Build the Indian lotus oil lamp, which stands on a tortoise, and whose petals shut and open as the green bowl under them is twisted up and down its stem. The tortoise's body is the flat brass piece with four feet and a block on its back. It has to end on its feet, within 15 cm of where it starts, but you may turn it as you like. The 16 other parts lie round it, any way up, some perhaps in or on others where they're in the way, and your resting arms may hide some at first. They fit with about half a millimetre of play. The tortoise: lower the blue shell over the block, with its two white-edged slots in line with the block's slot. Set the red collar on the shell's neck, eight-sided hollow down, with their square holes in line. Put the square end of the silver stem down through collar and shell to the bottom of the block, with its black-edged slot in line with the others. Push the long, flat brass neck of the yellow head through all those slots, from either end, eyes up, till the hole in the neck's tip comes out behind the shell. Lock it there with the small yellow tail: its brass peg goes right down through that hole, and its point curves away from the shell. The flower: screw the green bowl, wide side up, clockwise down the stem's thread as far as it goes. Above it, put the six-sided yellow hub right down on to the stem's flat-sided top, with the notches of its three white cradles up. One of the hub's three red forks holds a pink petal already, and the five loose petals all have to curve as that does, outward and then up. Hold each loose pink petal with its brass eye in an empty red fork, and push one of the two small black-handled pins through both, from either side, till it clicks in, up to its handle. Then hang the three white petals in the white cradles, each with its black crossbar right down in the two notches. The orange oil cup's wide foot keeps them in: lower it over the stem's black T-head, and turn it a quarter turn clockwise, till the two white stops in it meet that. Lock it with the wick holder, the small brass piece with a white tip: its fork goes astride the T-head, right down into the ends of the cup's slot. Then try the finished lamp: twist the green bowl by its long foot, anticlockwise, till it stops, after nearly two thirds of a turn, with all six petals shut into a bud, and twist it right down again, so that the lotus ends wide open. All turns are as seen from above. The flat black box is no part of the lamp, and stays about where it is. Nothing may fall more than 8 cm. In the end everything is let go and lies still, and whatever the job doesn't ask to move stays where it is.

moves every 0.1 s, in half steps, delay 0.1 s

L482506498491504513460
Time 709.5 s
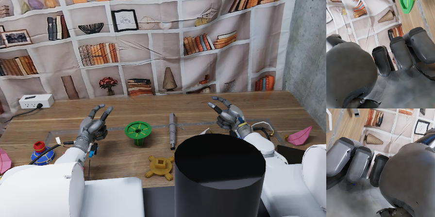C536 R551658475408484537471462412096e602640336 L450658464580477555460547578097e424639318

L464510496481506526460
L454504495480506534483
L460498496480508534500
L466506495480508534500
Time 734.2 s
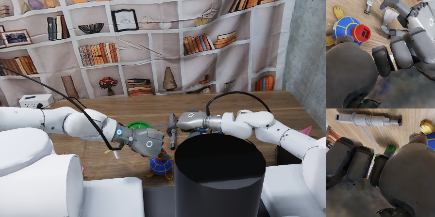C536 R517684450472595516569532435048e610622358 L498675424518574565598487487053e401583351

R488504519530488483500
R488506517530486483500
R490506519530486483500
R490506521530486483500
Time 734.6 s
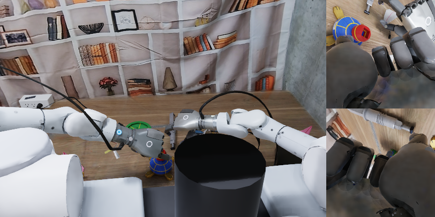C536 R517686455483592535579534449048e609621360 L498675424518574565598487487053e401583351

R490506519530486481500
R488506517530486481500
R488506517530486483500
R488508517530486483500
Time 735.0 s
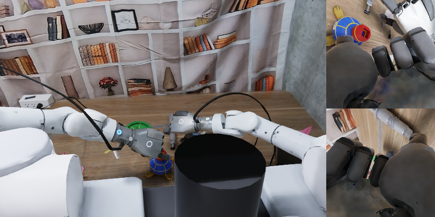C536 R516687459492584554588531465048e608621361 L498675424518574565598487487053e401583351

R490510519530488481500
R490510519528488483500
R490508517528486483500
R494510519530486481500
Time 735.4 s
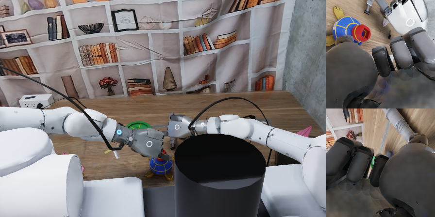C536 R515689464497570571595524480048e606621362 L498675424518574565598487487053e401583351

R494512518528488483500
R495512514522490486500
R497510510517492488500
R499508512517494490500
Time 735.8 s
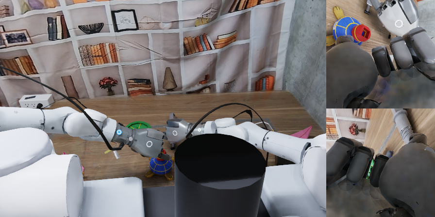C536 R514691467498556583599515492048e604621363 L498675424518574565598487487053e401583351

R499508512515494489500
R501510510515492489500
R501506510515494491500
R499506506506498497500
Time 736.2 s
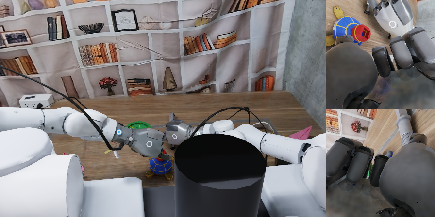C536 R515692470498545589600507499048e603622364 L498675424518574565598487487053e401583351

R498504500
hold
hold
R497512526
R497524552498500498500
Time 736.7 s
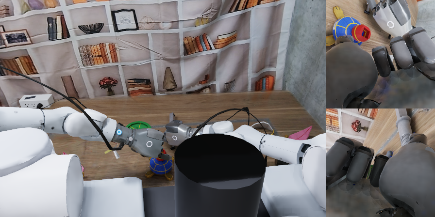C536 R514693471498544590600507499048e601622365 L498675424518574565598487487053e401583351

R505524553
R512518541
R509516529
R504514522
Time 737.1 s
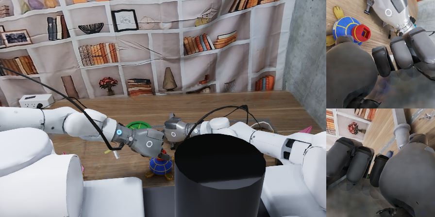C536 R514696479498544590600506499048e592622369 L498675424518574565598487487053e401583351

R504512521
R504512521
R505508515500500498460
R505504507500500498460
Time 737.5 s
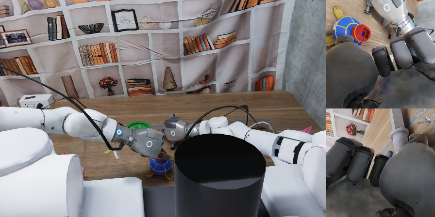C536 R514698483498544590600505499036e587622372 L498675424518574565598487487053e401583351

R504502502500500500480
R500502500500500500481
R500502500500502500481
R500500500500502500481
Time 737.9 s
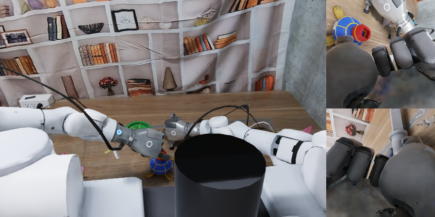C536 R514699484498544590600505499022e586622372 L498675424518574565598487487053e401583351

R502494502
R506486505
R506476505
R502466504
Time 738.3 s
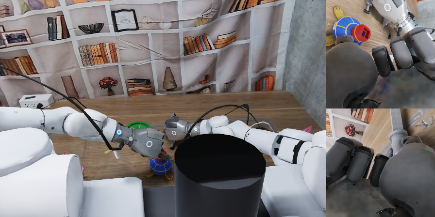C536 R516698484499545589600504499022e587621372 L498675424518574565598487487053e401583351

R490456503
R484452500
R486466501
R492480503
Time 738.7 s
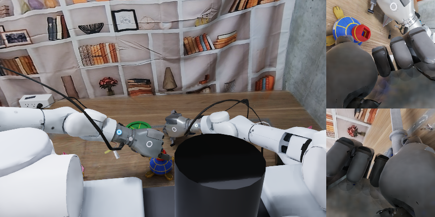C536 R515693483499545589600504499022e592620372 L498675424518574565598487487053e401583351

R498490504
R500490504
R500490504
R498492504
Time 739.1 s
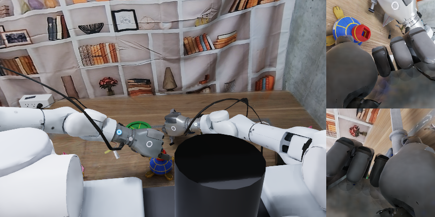C536 R514692483499545589600504499022e592619372 L498675424518574565598487487053e401583351

R500496504
R500496502
hold
hold
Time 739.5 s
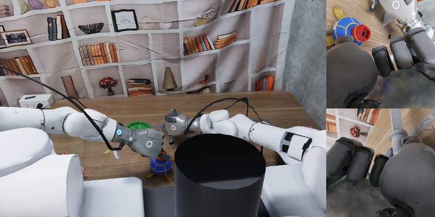C536 R514691483499545590600505499022e592619372 L498675424518574565598487487053e401583351

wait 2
Le495526487
Le493552473
Le495568467
Le499574466
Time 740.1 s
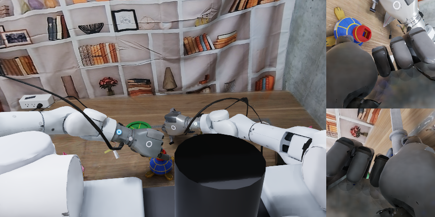C536 R514691483499544590600505499022e592619372 L498675424518574565598488486053e401589348

L494508495e504578462
L485520490e508584457
L483522486496498504500e515594453
L485516492e514584457
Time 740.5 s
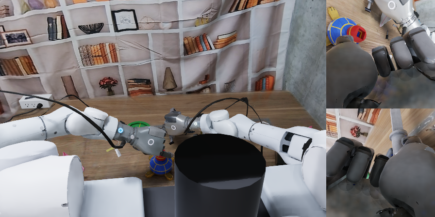C536 R514691483499544590600505499022e592619372 L500674425520573565598486486053e401597345

L484508498
L480508500
L478510498e509550471
L478510498e509550473
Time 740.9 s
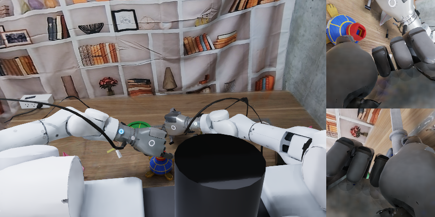C536 R514691483499544590600505499022e592619372 L501674424520573565598486486053e402602343

L480508498
L478510500
L476512500498496504500
L482508500
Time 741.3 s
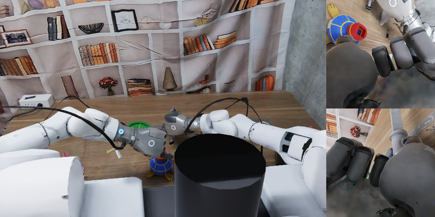C536 R514691483499544590600505499022e592619372 L500675424520574565598486486053e403606341

L488502503
L491498505
L496498504
hold
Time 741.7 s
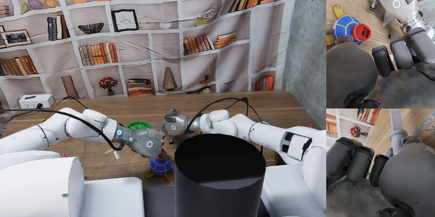C536 R514691483499544590600505499022e592619372 L498675424518574564598487487053e403607340

hold
hold
hold
R496488483487504505490 L505504490493488493500
R491474467473508511490 L512508483485478486500
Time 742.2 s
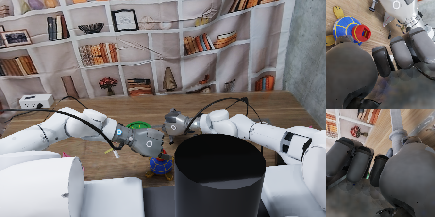C536 R514691483499546589600505498022e593619372 L498675424518575564598486489053e403608339

R484460460468508515490 L513514473482474484500
R482454460470510515490 L513514473482474484500
R484454462471510513490 L513516471482474484500
R486458460469508513490 L513516471482474482500
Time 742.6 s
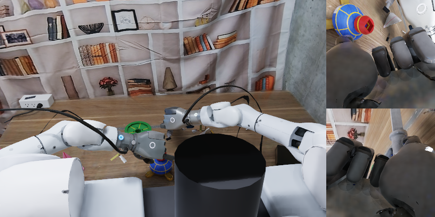C536 R513684475501565576598514487022e599616371 L501677420515581557596475509053e402611334

R486462458469508513490 L513518469480474482500
R490462463471510513490 L511518469480474484500
R490462463471510513490 L513518469482474484500
R490464461469510513490 L515520467482474484500
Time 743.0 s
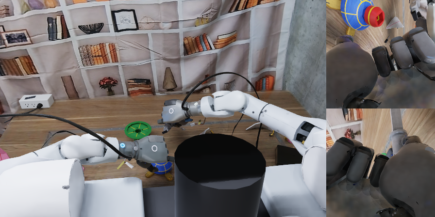C536 R510677467498581558595519476022e602614372 L504680415516586549589466531053e401614328

R490466459469510513490 L511514475487484491500
R486464458468510515490 L503508486494496497500
R488466459468510515490
R492468461469510513490
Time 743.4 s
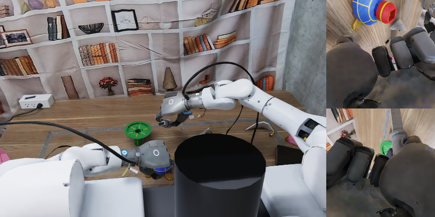C536 R508669458493592538591522464022e603613372 L506682411517588544583464542053e401616324

R490468461469510513490
R488468459469510513490
R490468459467510513490
R494470459466510515490
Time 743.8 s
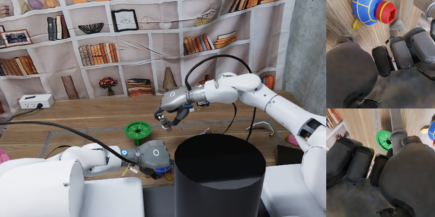C536 R506663451487597519586520453022e603613371 L506682411517588544583464542053e401616324

R494470461468510515490
R494472461469510513490
R490470459469510513490
R490470459469510513490
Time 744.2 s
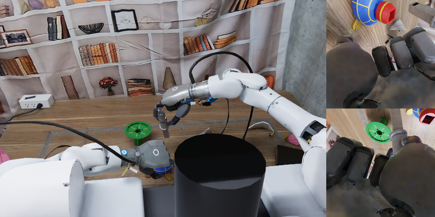C536 R504655442476597493579515440022e605614369 L506682411517588544583464542053e401616324

R490472459471510513490
R492476463475508512490
R493484471481506508490
R492492475481506508490
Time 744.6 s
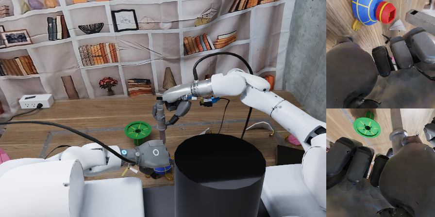C536 R503649435467591476573509432022e607616366 L506682411517588544583464542054e401616324

R492498475481506508490
R496502478485504507490
R497502486494502503490
R499508494
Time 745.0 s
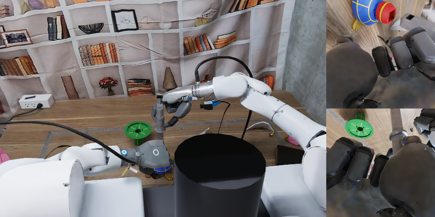C536 R502648431462587468570504429022e608618364 L506682411517588544583464542054e401616324

R498514496
R498518498
R498520498
R496516496
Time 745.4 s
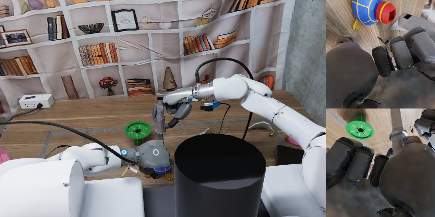C536 R502650432462587468570504428022e608618363 L506682411517588544583464542054e401616324

R497510494
R496506496
R496506496
R496506496
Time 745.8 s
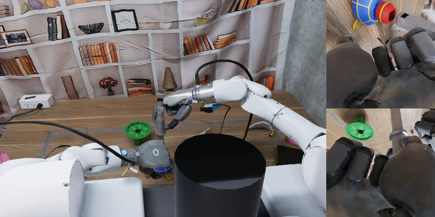C536 R502651432462587468570504428022e608619363 L506682411517588544583464542054e401616324

R496504496
R496504496
hold
hold
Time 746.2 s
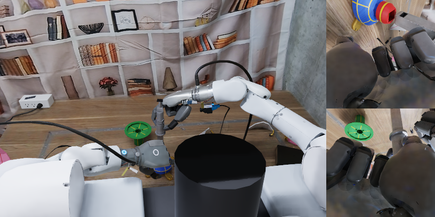C536 R502651431462587468570504429022e608619363 L506682411517588544583464542054e401616324

hold
hold
R506502503500502500490
R509502507500506502490
R509502507
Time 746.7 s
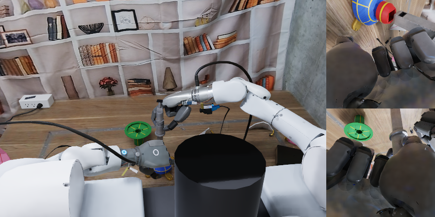C536 R502652431461586468569505428022e608619363 L506682411517588544583464542054e401616324

R504504500
R498506496
R496508496
R498504498
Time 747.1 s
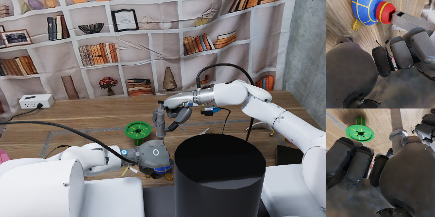C536 R502653431460586468568505427022e608620362 L506682411517588544583464542054e401616324

hold
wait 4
R502504500
R502508500
R502512500
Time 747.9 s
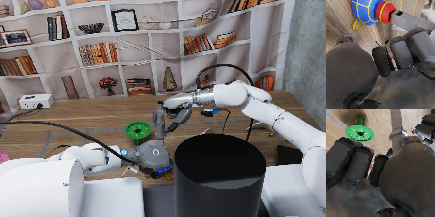C536 R502654431460586469568505427022e608620361 L506682411517588544583464542054e401616324

R502514500
R500514500
R500516500
R500514500
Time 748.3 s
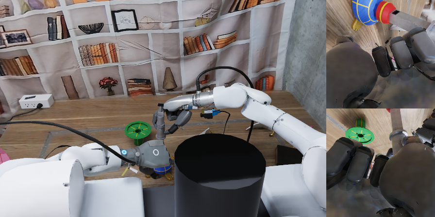C536 R502656431460586469568505427022e608621361 L506682411517588544583464542054e401616324

R500516500
R500516500
R500514500
R500514500
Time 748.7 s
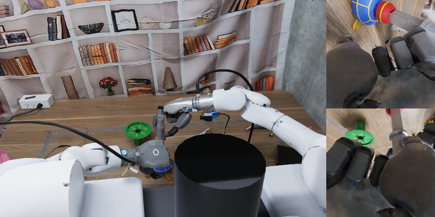C536 R502659431460586469568505427022e608621361 L506682411517588544583464542054e401616324

R500516500
R500514500
R500514500
R500516500
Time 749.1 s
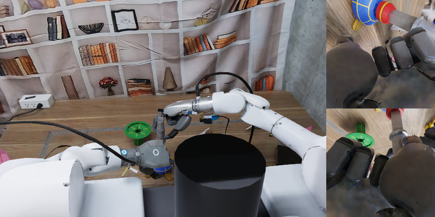C536 R502661431460586469568505427022e607622361 L506682411517588544583464542054e401616324

R500514500
R500516500
R500516500
R500514500
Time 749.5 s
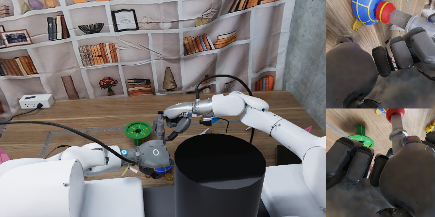C536 R502664431460586469568505427022e607622361 L506682411517588544583464542054e401616324

R500514500
R500516500
R500514500
R502514500
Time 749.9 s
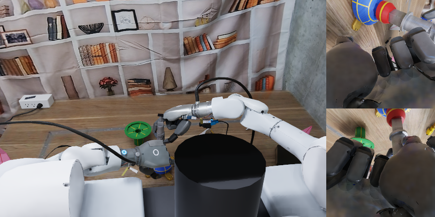C536 R502666431460586469568505427022e606623361 L506682411517588544583464542054e401616324

R500516500
R500516500
R500516500
R500516500
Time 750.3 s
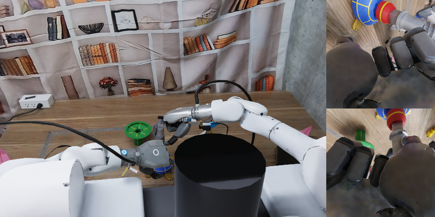C536 R502669431460586469568505427022e605623360 L506682411517588544583464542054e401616324

R500514500
R502514500
R500514500
R500514500
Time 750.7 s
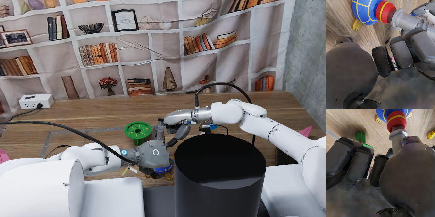C536 R502671431460586469568505427022e605624360 L506682411517588544583464542054e401616324

R500514500
R500516500
R500514500
R502508500
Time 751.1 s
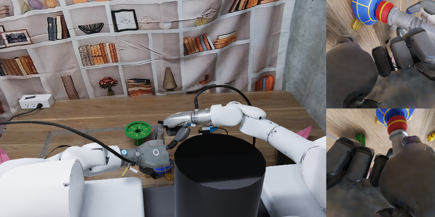C536 R502674431460586469568505427022e604624360 L506682411517588544583464542054e401616324

R502504500
R500504500
R500504500
hold
R500500500
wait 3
R500500500500500500529
R500500500500500500529
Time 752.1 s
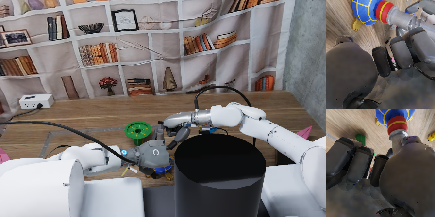C536 R502674431460586469568505427023e604625360 L506682411517588544583464542054e401616324

R500500500500500500520
hold
hold
hold
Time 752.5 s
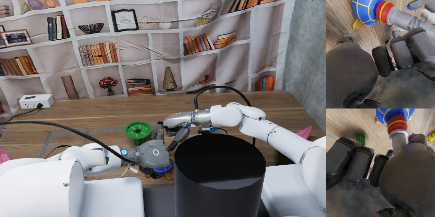C536 R502674431460586469568505427044e604624361 L506682411517588544583464542054e401616324

hold
R507486507
R515472516
R518462520
R518460520
R520458516
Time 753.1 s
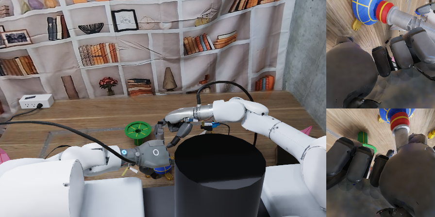C536 R504670433460586468568505427044e605623362 L506682411517588544583464542054e401616324

R521450514
R513466509
R504486504
hold
